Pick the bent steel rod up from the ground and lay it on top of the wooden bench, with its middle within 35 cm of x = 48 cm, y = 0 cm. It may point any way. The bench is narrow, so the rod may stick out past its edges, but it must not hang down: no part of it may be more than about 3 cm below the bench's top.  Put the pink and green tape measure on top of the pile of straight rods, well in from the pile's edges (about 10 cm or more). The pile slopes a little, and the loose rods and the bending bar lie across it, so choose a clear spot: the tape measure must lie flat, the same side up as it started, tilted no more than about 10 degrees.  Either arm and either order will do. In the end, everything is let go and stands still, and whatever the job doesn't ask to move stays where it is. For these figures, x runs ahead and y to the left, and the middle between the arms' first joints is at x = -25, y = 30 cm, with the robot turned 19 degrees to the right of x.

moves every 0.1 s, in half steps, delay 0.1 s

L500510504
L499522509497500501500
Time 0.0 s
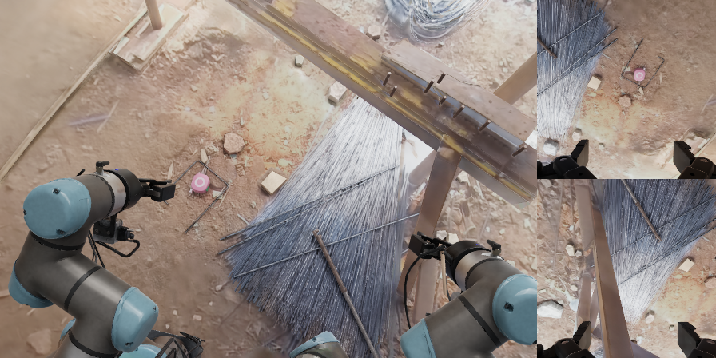C570 R584701290508588547402498519087 L437701323512588547402501522087

L498554522495502501500
L499584534491502504500
L496624551486504504500
L495656564484504504500
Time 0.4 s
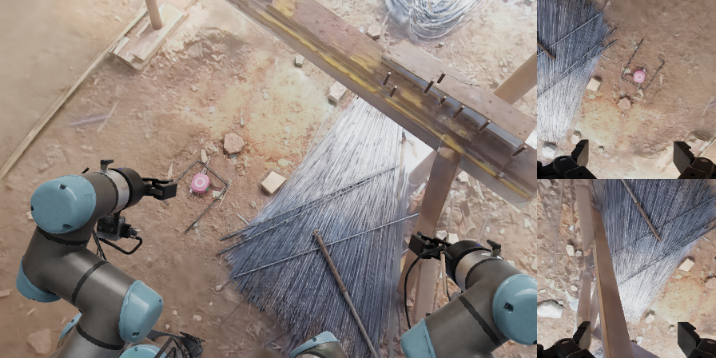C570 R584701290508588547402498519087 L437707325511589545402501522087

L493682575481504505500
L492698581480506507500
L492706584480506507500
L491710585480506507500
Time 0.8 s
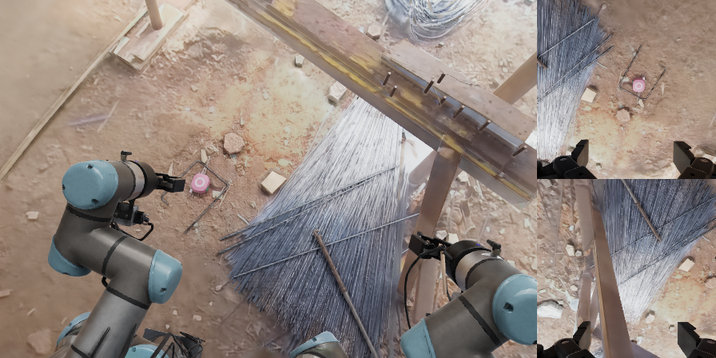C570 R584701290508588547402498519087 L436727334510592538403501524087

L491712585478506506500
L491712585477506507500
L491714585477504507500
L491714585477504507500
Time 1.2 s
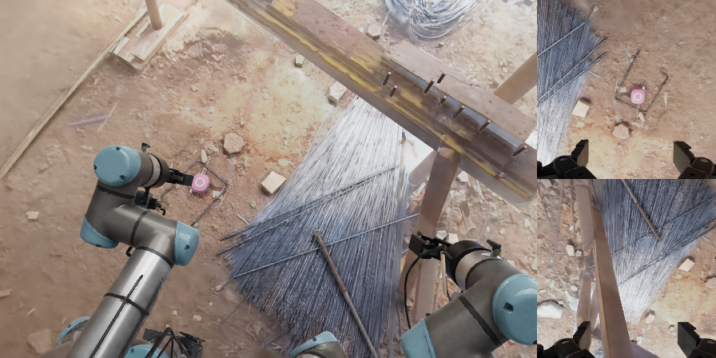C570 R584701290508588547402498519087 L435752345508595530403500526087

L491714585477504507500
L491714585478506506500
L491712585480506507500
L491714585480506507500
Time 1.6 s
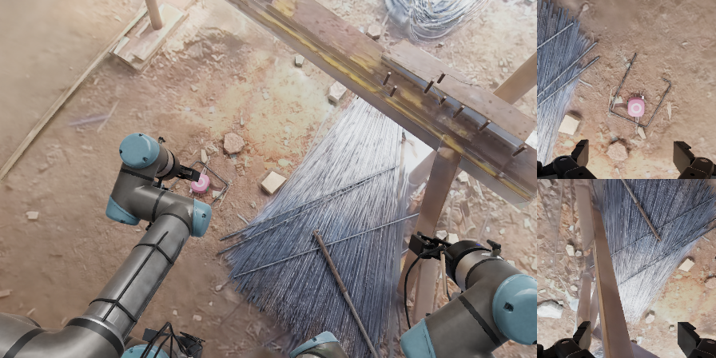C570 R584701290508588547402498519087 L435778356505598520404500528087

L491714585480506507500
L491714585478506506500
L493714586478506506500
L493714586477506507500
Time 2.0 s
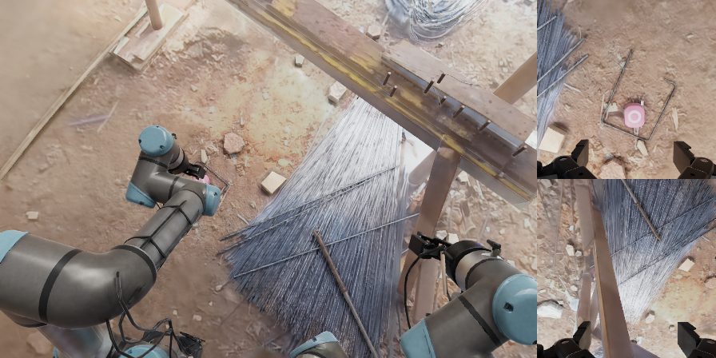C570 R584701290508588547402498519087 L434800365503599513405499530087

L493716582480504507500
L492718577483504506500
L492720565488502505500
L494722554492502502500
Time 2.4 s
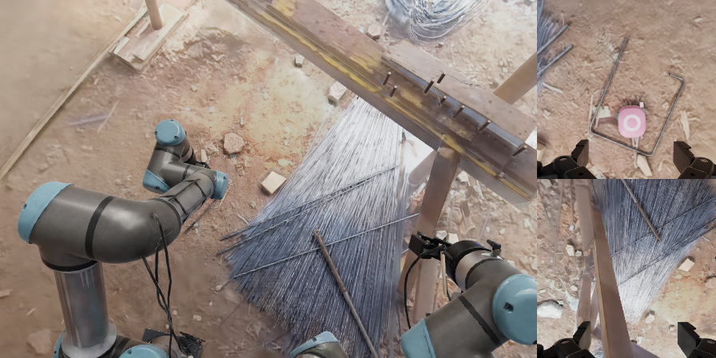C570 R584701290508588547402498519087 L433829376501600503405500532087

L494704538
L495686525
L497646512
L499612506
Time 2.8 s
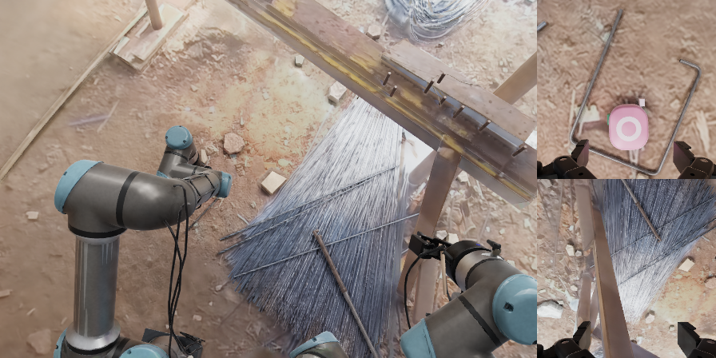C570 R584701290508588547402498519087 L433851382500600500405500533087

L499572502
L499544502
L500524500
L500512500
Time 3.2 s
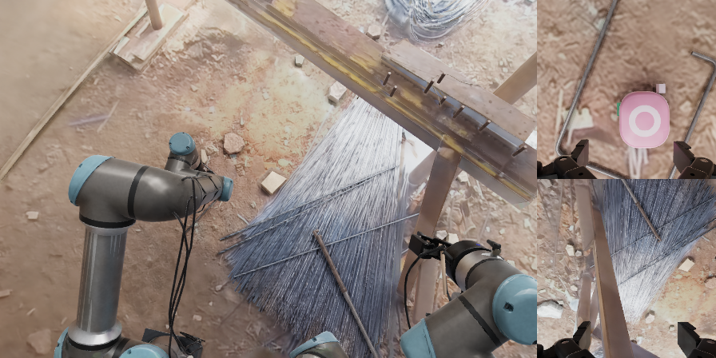C570 R584701290508588547402498519087 L432864382500600500406500533087

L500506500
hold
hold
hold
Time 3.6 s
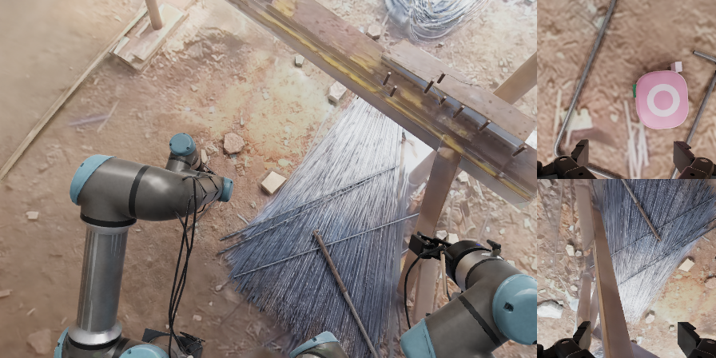C570 R584701290508588547402498519087 L432865382500600500406500533087

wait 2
L491500495
L483500490500496500500
L460500477500492500500
L442502464500488500500
L430502457502486501500
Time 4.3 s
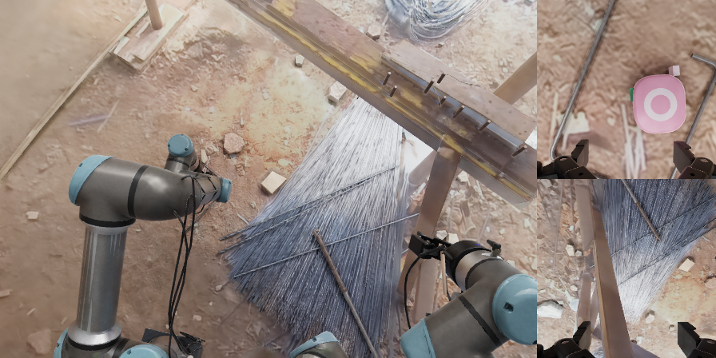C570 R584701290508588547402498519087 L431865382500600500405500532087

L424502455502484501500
L436516462502488501500
L452530472502490501500
L471536483
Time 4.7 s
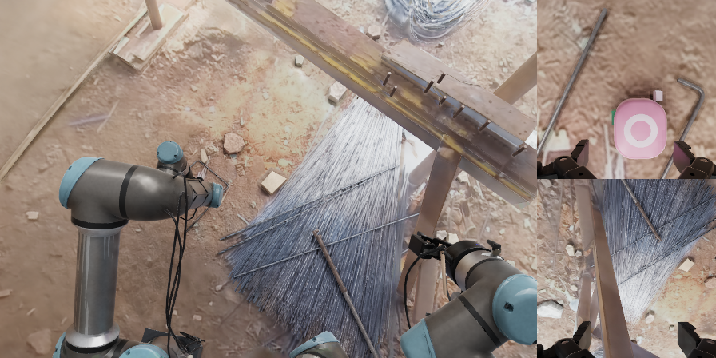C570 R584701290508588547402498519087 L423866376500600500404500527087

L482540487
L491534492
L495528497
L498522499
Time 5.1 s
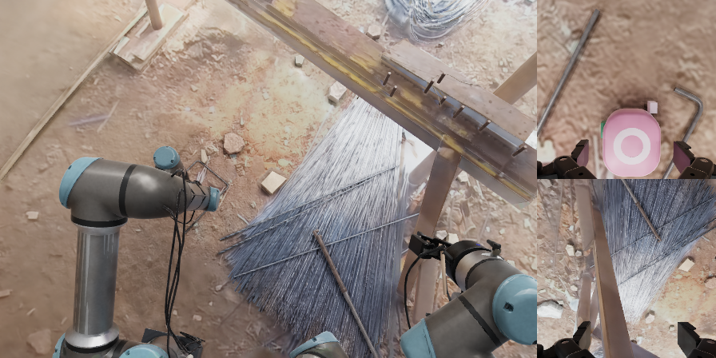C570 R584701290508588547402498519087 L419870374500600500403500524087

L498518499
L498518499
L498516499
L499516502
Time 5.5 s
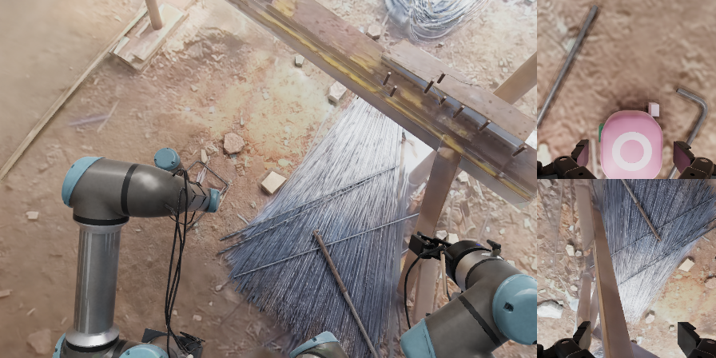C570 R584701290508588547402498519087 L419873374500600501403500524087

L499514502
L499510502500500500460
L500506500500500500460
L498502499500500500460
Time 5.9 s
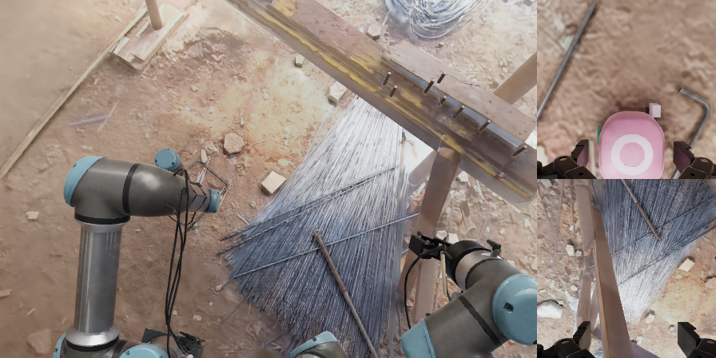C570 R584701290508588547402498519087 L419875374500600501403500524087

hold
L500500500500500500460
L500500500500500500460
L500490500500500500460
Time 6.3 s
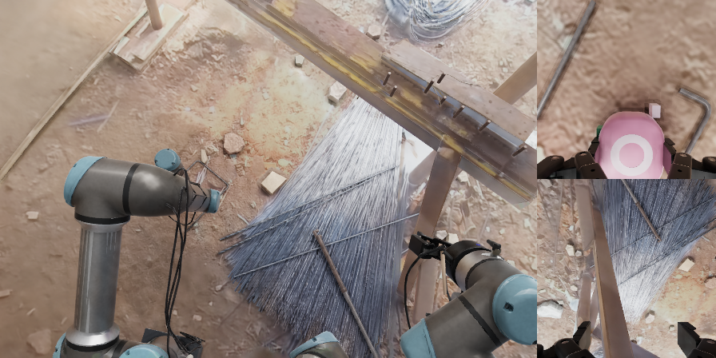C570 R584701290508588547402498519087 L419875374500600501403500524064

L500480500500500500460
L500456500
L500432500
L501428503
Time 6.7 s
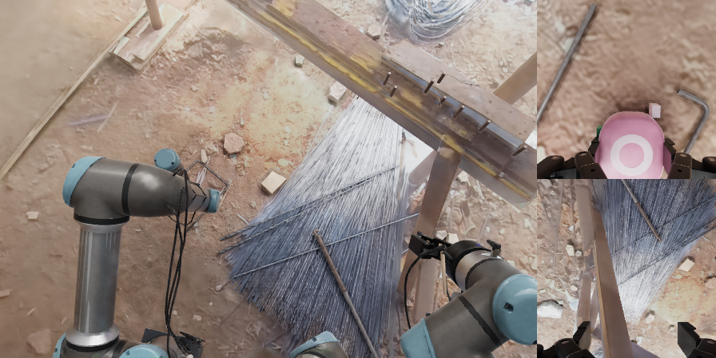C570 R584701290508588547402498519087 L419873374500600500403500524064

L501432503
L501450503
L501468503
L500480500
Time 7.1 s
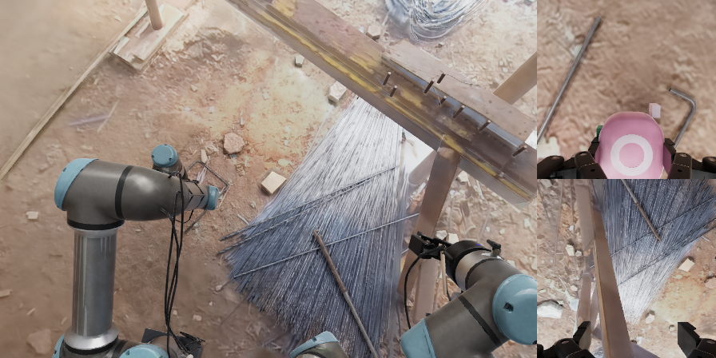C570 R584701290508588547402498519087 L419866374500600500403500524064

L500488500
L500492500
L501494503
L501496503
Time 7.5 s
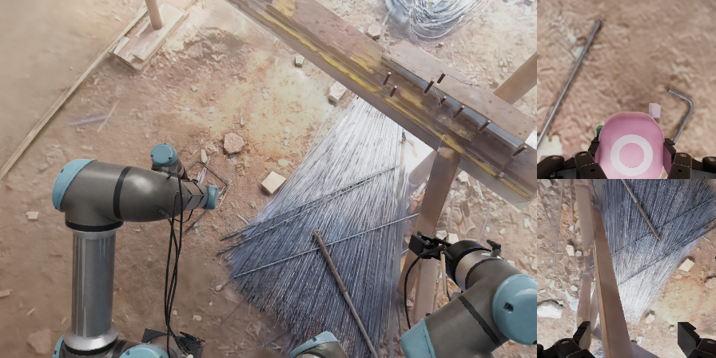C570 R584701290508588547402498519087 L419864374500600500403500524064

hold
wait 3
L511496493
L521492484
L553482462
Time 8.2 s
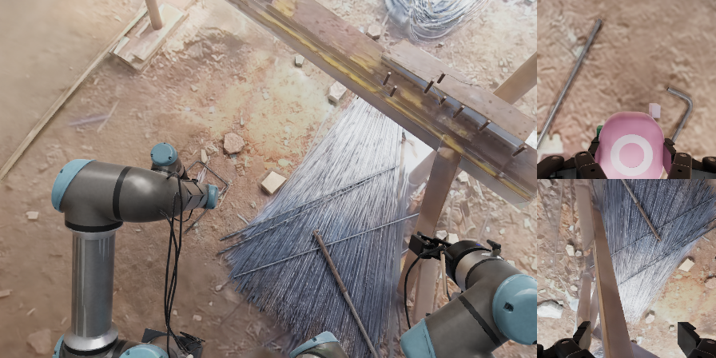C570 R584701290508588547402498519087 L419864374500600501403500524064

L582474439
L618466414
L644462394
L663464380
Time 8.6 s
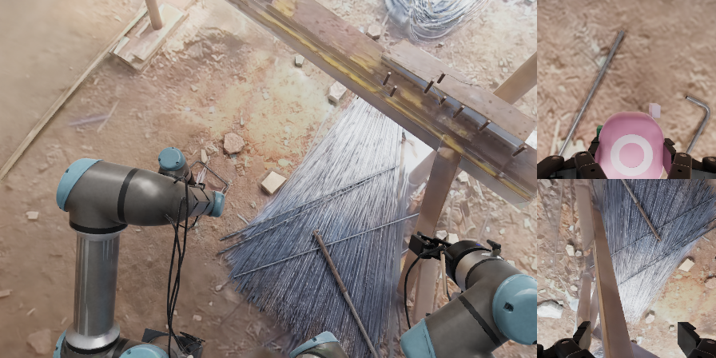C570 R584701290508588547402498519087 L428861368500600501403500524064

L673466372
L678472368
L681476366
L682482364
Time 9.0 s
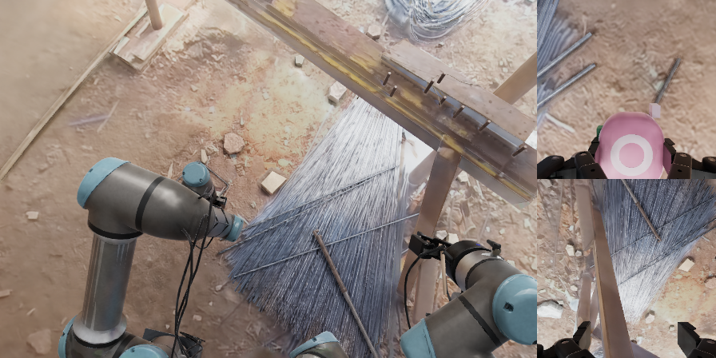C570 R584701290508588547402498519087 L449857354500600501403500524064

L684486362
L684490362
L682494361
L682498361
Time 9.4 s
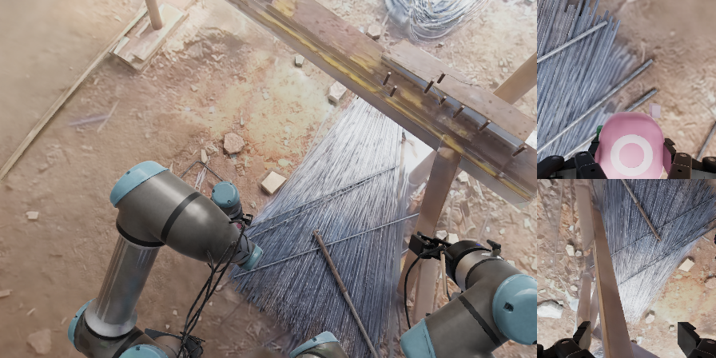C570 R584701290508588547402498519087 L471855337500600501403500524064

L682500361
L684502362
L684502362
L684504362
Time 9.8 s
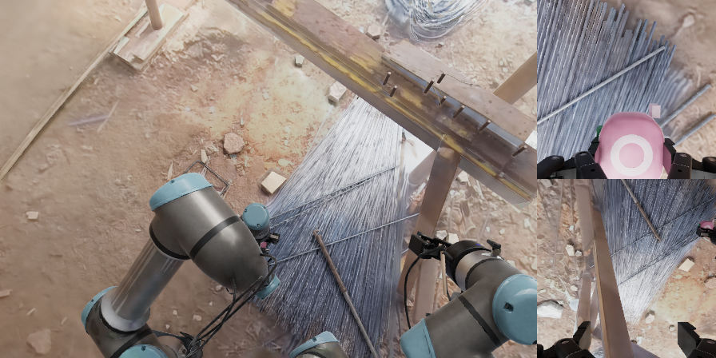C570 R584701290508588547402498519087 L493854321500600501403500524064

L684504362
L669522370
L654540380
L615574408
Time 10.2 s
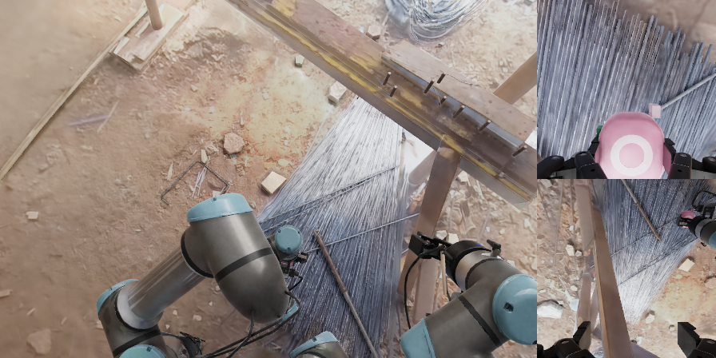C570 R584701290508588547402498519087 L516855305500600501403500524064

L581604434
L547608460
L525604478
L510582487
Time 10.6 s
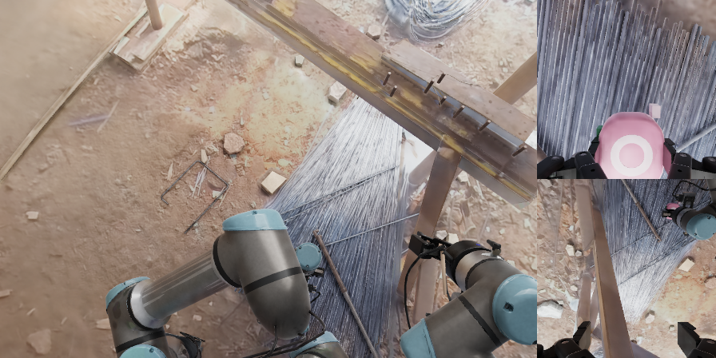C570 R584701290508588547402498519087 L527865297500600501403500524064

L504560493
L499542497
L498532499
L497522498499500502524
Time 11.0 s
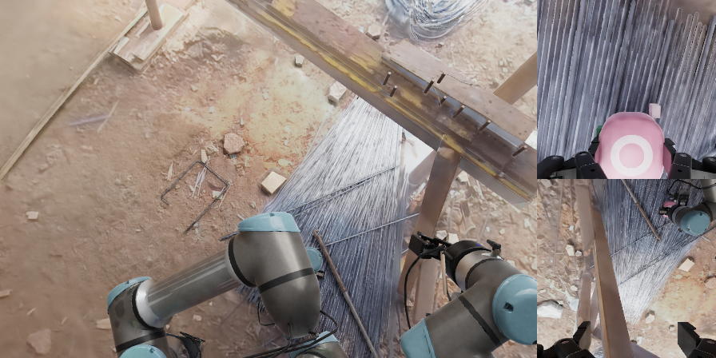C570 R584701290508588547402498519087 L529873296500600501403500524064

L497514498499500502524
L497508498499500502524
L497506498500500500524
L497504498500500500519
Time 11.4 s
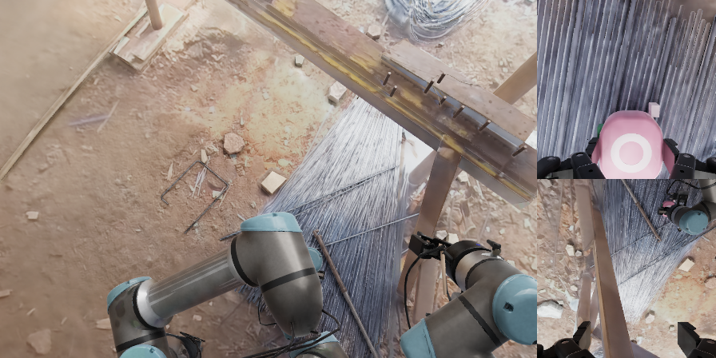C570 R584701290508588547402498519087 L529874296500600500403500524075

L497504498500500500505
L497504498
L497504498
hold
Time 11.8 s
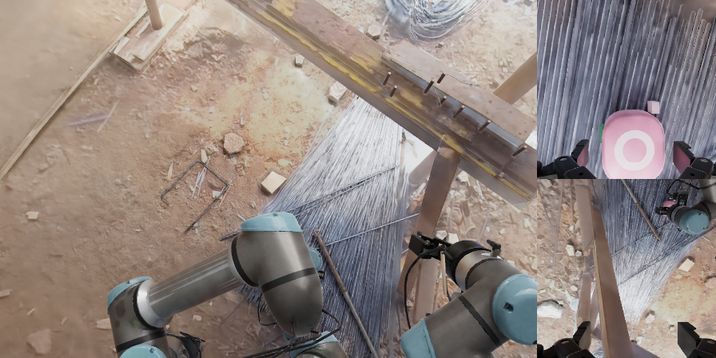C570 R584701290508588547402498519087 L528875296500600501403500524087

hold
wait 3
L502486501
L500474500
L498440503
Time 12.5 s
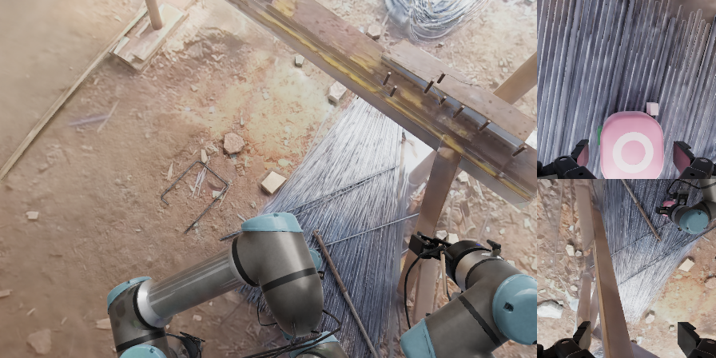C570 R584701290508588547402498519087 L528875295500600500403500524087

L496408507
L484384516
L471370525
L437384551506506497500
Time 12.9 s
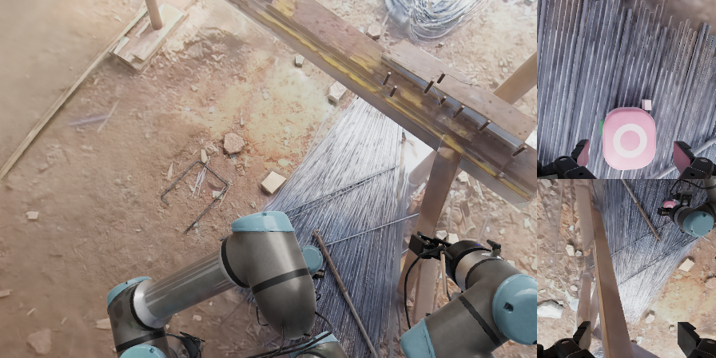C570 R584701290508588547402498519087 L527866296500600500403500524087

L405402574513512494500
L371434600526520487492
L347458621536528482492
L331476633543534479486
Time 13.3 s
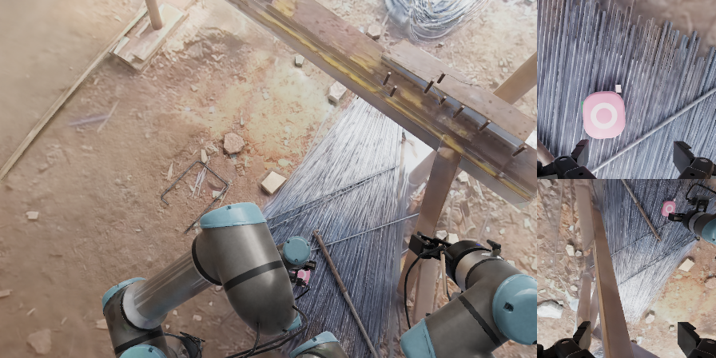C570 R584701290508588547402498519087 L517854304502600505404501529087

L321484638546538476487
L314490641549540476488
L312492642552540475489
L312498642552540475489
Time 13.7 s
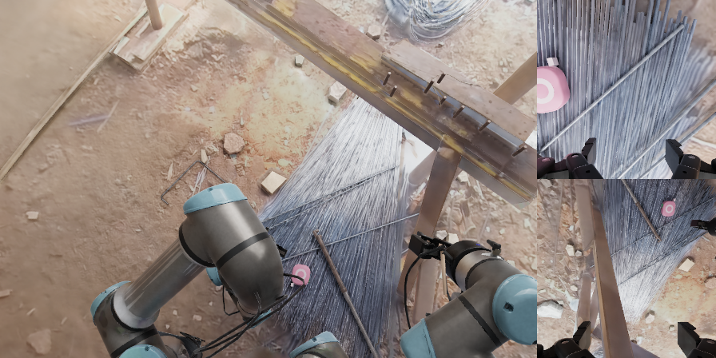C570 R584701290508588547402498519087 L497852320515596522410504543074

L312504642552540475489
L313516640548536477491
L314528641543532481492
L323550639531522486500
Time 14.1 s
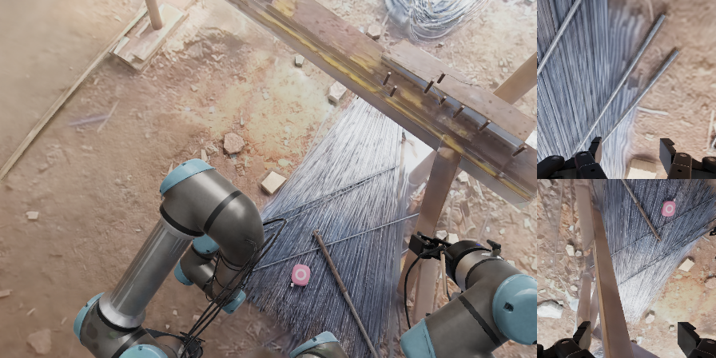C570 R584701290508588547402498519087 L478853335528589535418503557063

L328568638521514492500
L353584623512508495500
L375594610505504499500
L407582582
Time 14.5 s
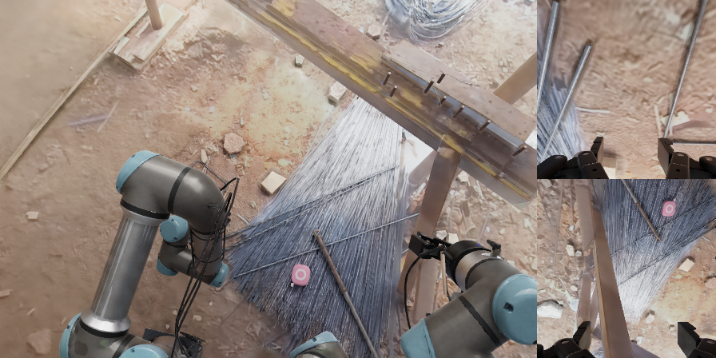C570 R584701290508588547402498519087 L455860354537582543423500564060

L434570561
L459546538
L475530522
L486516512
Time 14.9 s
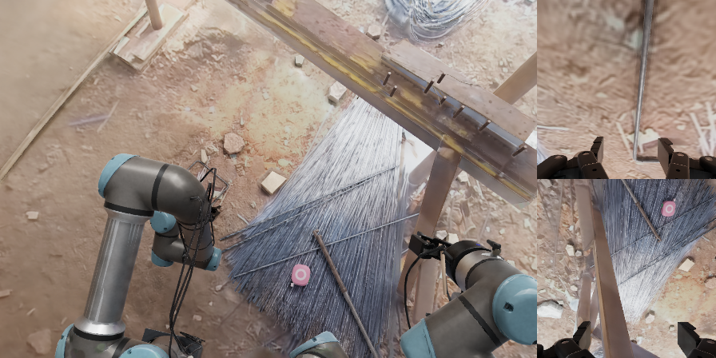C570 R584701290508588547402498519087 L446869362537582544424500565060

L491508507
L495504504
L496502502
hold
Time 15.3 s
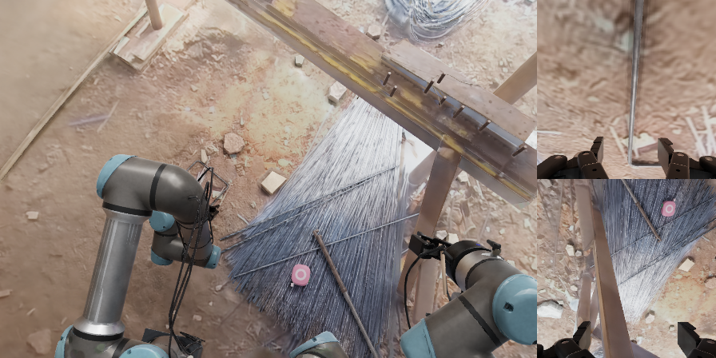C570 R584701290508588547402498519087 L445870363537582544424500565060

hold
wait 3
L503508502500498500488
L504516505500498500488
L507522509500498500478
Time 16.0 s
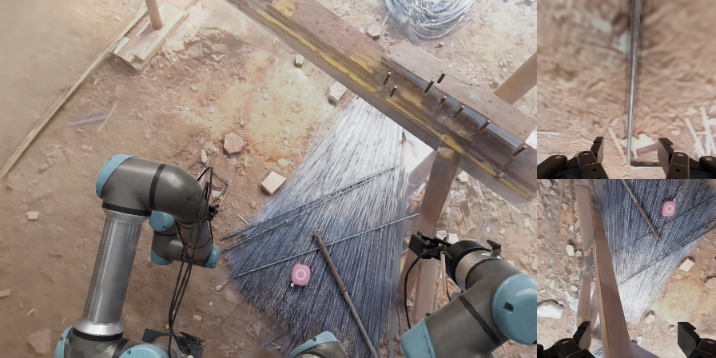C570 R584701290508588547402498519087 L445871363537582544424500565060

L508526510500498500478
L507526509500500500484
L508522507500500500485
L506518506500500500491
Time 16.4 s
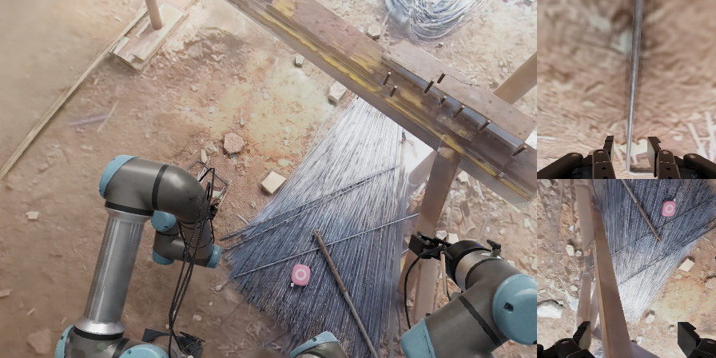C570 R584701290508588547402498519087 L446874364537582544423500564038

L504516505500500500492
L503510502500500500466
L502508501500500500467
L502504501500500500470
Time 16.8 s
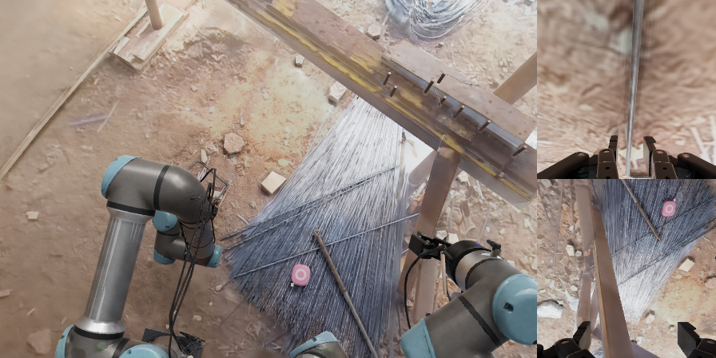C570 R584701290508588547402498519087 L446876365537582544423500564030

L502502501502500501470
L502500501502500501484
L502500501502500501495
L502490501500500500495
